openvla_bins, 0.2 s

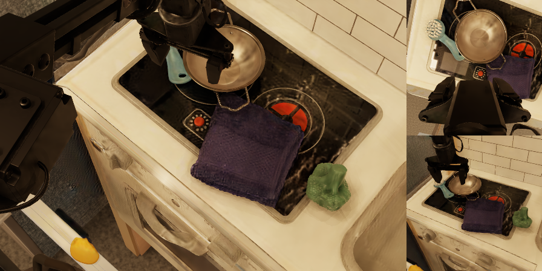R -16 -78 613, 7 38 92, 91 35 -21, 56. Camera 612, 0 -46 -89

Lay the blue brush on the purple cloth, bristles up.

123 116 140 124 115 105 255
